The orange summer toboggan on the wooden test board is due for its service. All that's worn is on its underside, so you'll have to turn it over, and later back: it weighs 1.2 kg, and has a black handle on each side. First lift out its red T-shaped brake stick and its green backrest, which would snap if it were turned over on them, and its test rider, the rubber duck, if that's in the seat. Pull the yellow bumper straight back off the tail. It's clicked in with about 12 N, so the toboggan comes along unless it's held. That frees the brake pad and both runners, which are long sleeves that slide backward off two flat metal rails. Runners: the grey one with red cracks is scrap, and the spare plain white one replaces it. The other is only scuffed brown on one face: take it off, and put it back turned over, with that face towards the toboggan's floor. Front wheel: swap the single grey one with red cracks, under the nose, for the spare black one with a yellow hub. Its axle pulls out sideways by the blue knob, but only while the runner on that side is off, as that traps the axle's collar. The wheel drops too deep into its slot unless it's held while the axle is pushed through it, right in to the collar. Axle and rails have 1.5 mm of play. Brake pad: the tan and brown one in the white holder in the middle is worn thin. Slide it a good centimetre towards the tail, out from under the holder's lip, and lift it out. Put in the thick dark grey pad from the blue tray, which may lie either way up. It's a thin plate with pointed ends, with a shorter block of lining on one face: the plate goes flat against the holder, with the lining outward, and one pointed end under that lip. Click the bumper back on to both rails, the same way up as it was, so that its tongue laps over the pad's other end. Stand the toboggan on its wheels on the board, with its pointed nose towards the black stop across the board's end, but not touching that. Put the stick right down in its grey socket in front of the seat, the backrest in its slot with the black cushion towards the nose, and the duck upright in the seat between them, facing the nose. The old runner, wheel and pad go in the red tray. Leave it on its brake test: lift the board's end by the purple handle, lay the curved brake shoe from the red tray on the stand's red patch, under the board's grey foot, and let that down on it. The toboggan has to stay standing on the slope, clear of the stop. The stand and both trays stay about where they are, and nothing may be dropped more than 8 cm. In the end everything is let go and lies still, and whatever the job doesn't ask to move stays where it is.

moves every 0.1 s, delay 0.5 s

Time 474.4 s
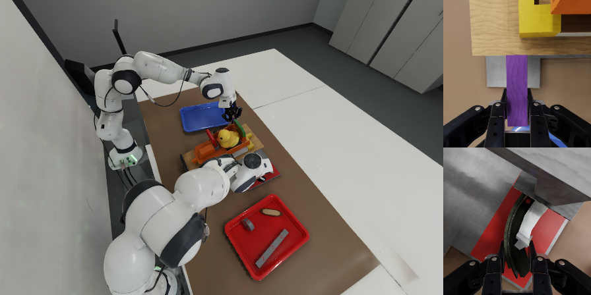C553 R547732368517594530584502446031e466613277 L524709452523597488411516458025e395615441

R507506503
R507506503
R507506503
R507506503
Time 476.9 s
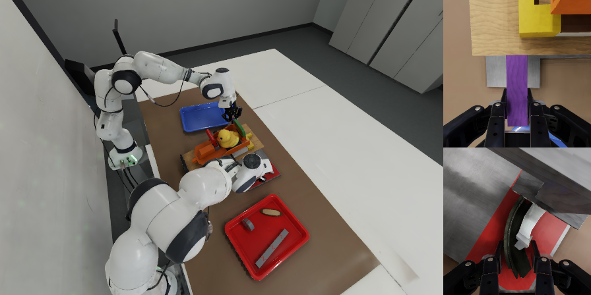C553 R549735369519594529584500446043e468615279 L524709452523597488411516458025e395616441

R497490495 L503522501496500505490
R495481493 L503521501496500505490
R492467488 L502518501497500505490
R488455482 L502515500497500504490
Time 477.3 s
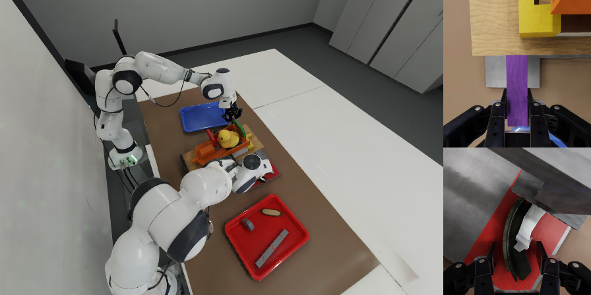C553 R549736369519594530584500446052e469616279 L525710452522597488410515458025e396616441

R486459480 L502512500497500503490
R480461469498500502536 L501509500498500502490
R475467459498500502536 L501508500
R470472449498500503534 L501508500
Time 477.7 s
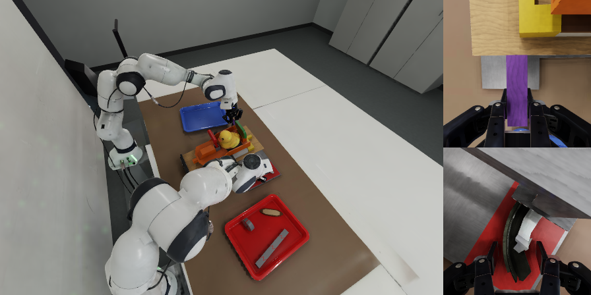C553 R550734370520593530584500446052e468615278 L525714452518597486410511458025e398618442

R467474442498500503522 L501508500
R467477442498499503510 L501508500
R465477441499499503500 L501508500
R465478443499498503500 L501507500
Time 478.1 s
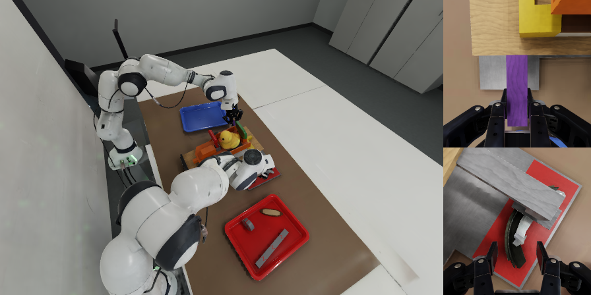C553 R549723367521593531584499446066e463610274 L525715452518597486410510458025e399619442

R465480445499498503500 L501505500
R470485457500498502500 L501502500
R472487462500498502500
R474489466500498502500
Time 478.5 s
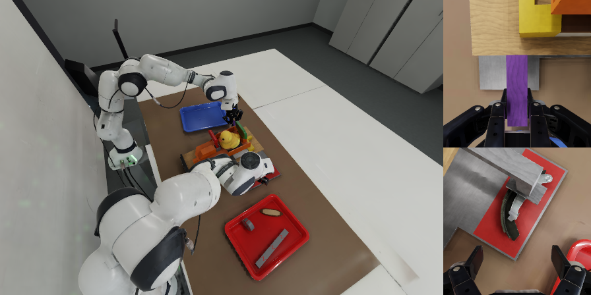C553 R546717357521593529583498445088e456606267 L525715452517598486410510458025e400619442

R476491467500498503500
R477491469500498503500
R479492471500497503500
R479493474500497502500
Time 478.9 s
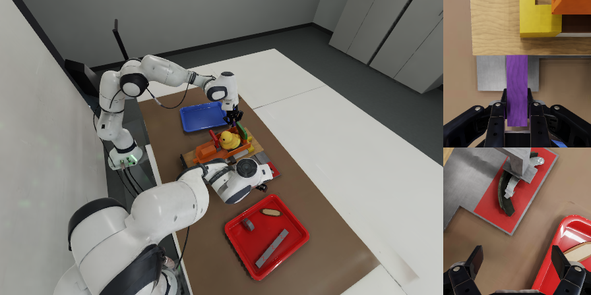C553 R540712346521593529583498444088e447601259 L525717452516598485410508457025e401620443

R480493476500498502500
R480494477500498502500
R480494477500498503500
R481494477500498503500
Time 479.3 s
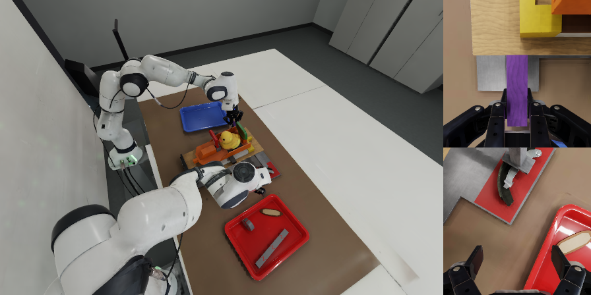C553 R538710341521593529583498444088e443600255 L525717452516598485410508457025e401620443

R482495480500498503500
R483496482500498502500
R484497485500497502500
R484498486500497502500
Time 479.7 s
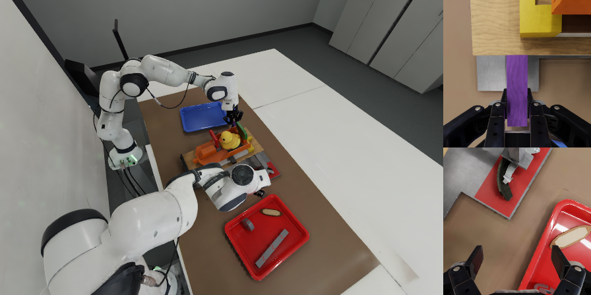C553 R537709338521593529583498444088e441600253 L525717452516598485410508457025e401620443

R485499486500497502500
R485499486500498502500
R485498486500498502500
R485498486500498502500
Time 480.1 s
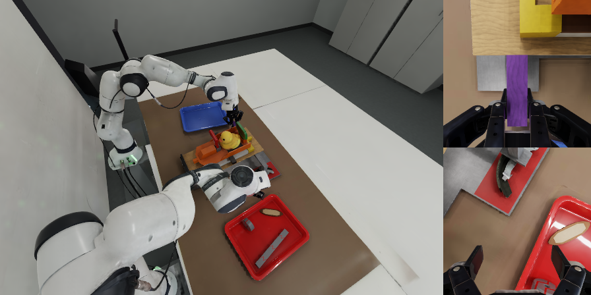C553 R536708337521593529583498444088e439599251 L525717452516598485410508457025e401620443

R485498487500498502500
R485498487500498502500
R485498487500498502500
R485498487500498502500
R485498487500498502500
R487497488
R490496491
R493496496
R496498499
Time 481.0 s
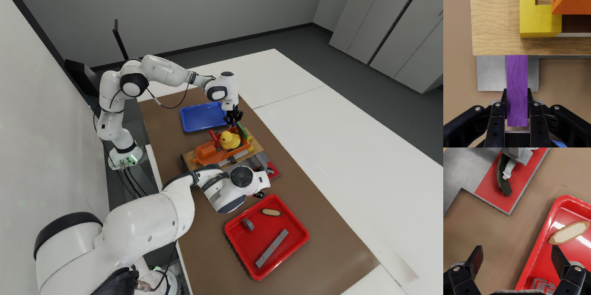C553 R536708336521594528583498444088e439599251 L525717452516597484410508457025e401620443

R498499501
R499500502
R500500502
R500500502
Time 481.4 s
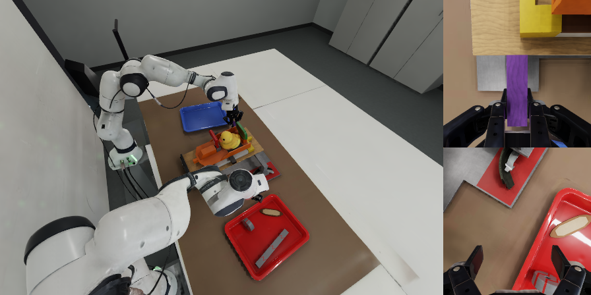C553 R533708333519594529584499445088e436599249 L525717452516597484410508457025e401620443

R500500502
R500500502
R499500502
hold
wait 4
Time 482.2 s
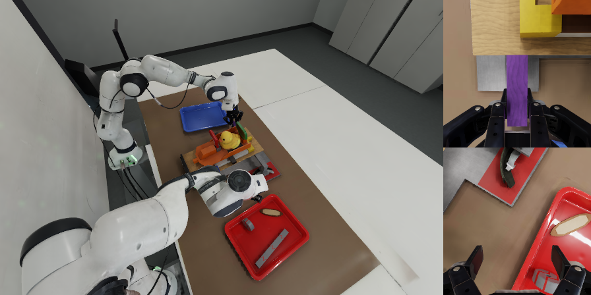C553 R532707333519594529584499446088e435599248 L525717452516597484410508457025e401620443

L501500500500501500532
L501500500500501500532
L501500500500501500532
L497505498500501501523
L492513494500502502511
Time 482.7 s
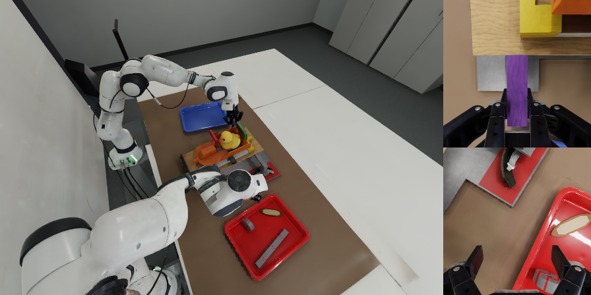C553 R532707333519594529584500446088e435599249 L525717452516597484410508457025e401620443

L488519491500502504500
L488520491500502504500
L488519491500502504500
L488519491500502504500
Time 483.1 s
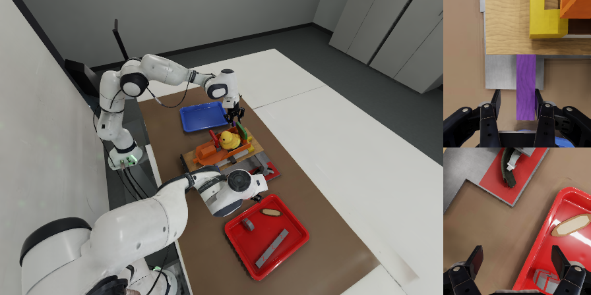C553 R532707333519594529584500446088e435599249 L528712454519597485411510456052e401620443

L488519491500502504500
L488520491500502504500
L488520491500502504500
L488510491500502504500
L489499491500502503500
L489485491500502503500
L488473491500502503500
L487472496500502503529
L485476501500501503529
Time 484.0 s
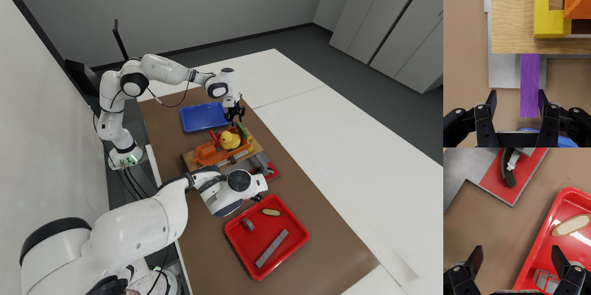C553 R532707333519594529584500446088e435599249 L528712454519597485411511456058e401620443

L480494514500501504528
L478510524500501504515
L479518521500501504500
L480521520500501504500
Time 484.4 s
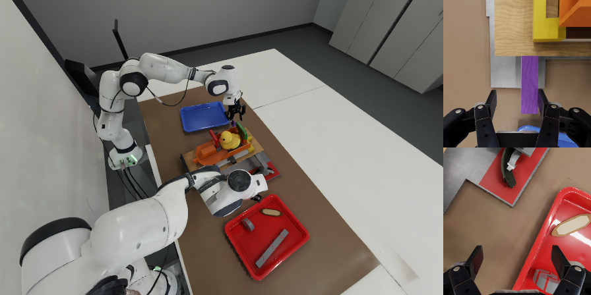C553 R532707333519594529584500446088e435599249 L529706454519597484410511457058e400620443

L481522514500501504500
L481523511500501504500
L482523508499501504500
L483522506499502504500
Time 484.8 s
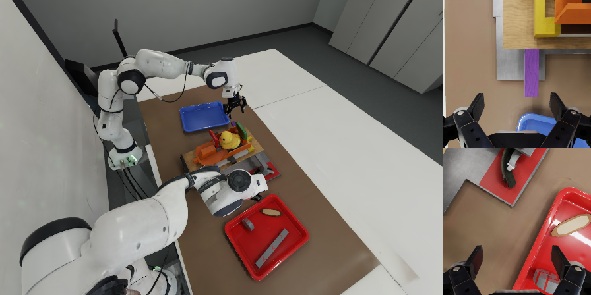C553 R532707333519594529584500446088e435599249 L527699459520597484410511457087e398618444

L485521504499502504500
L485520503499501504500
L486520502499501504500
L486520502499501504500
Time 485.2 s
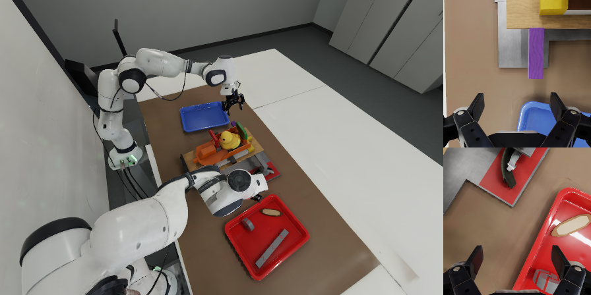C553 R532707333519594529584500446088e435599249 L525701467519597485411511457087e398618447

L486520501499501504500
L487520498499501504500
L487519496499502503500
L488518494499502503500
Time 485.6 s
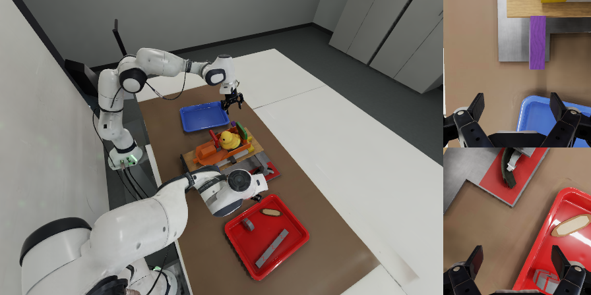C553 R532707333519594529584500446088e435599249 L524702470519597485410511457087e397618448

L488517493499501503500
L488517493499501504500
L488517493499501504500
L488517493499501504500
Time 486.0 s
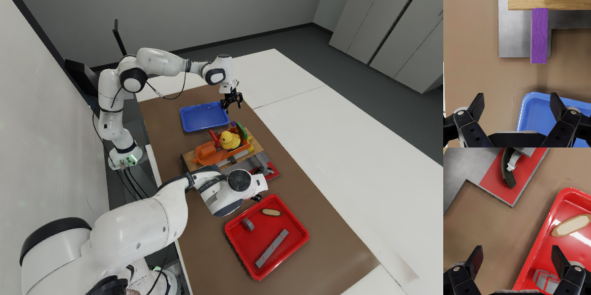C553 R532707333519594529584500446088e435599249 L524703472519597485410511457087e398619448

L488517493499501504500
L488517493499501503500
L490515494
L493511495
L496506496
L497504497
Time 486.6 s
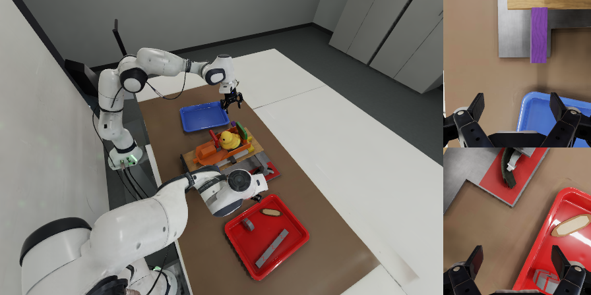C553 R532707333519594529584500446088e435599249 L523703472518597485410510457087e398619448

L497504497
L497504497
L498503497
L499502498
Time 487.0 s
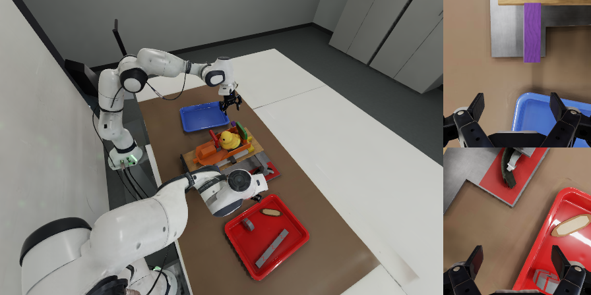C553 R532707333519594529584500446088e435599249 L521706471516597484410508458087e398619448

L499502498
L499502498
L499502498
L499502498
L499502498
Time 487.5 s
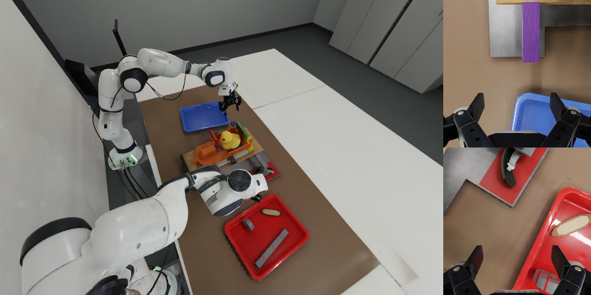C553 R532707333519594529584500446088e435599249 L521707471516597484410508458087e398619448

L499501498
L498500498
L498499499
L498498500
L498498500
L498498500
L498498500
L498498500
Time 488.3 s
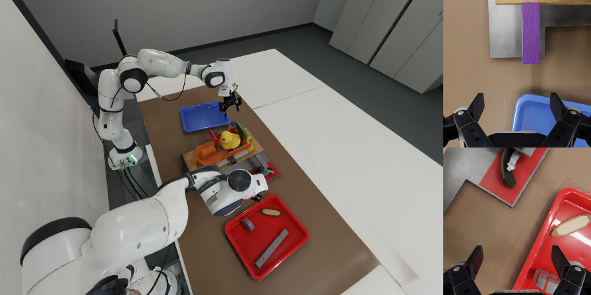C553 R532707333519594529584500446088e435599249 L521707471516597484410508458087e398619448

L498498499
L498498499
L498498499
L498498499
L498498499
L498498499
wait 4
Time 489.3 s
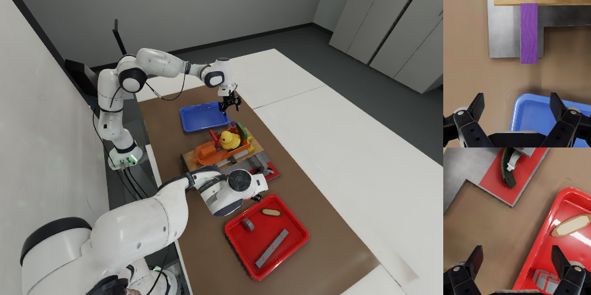C553 R532707333519594529584500446088e435599249 L521707471516597484410508458087e397618448

done
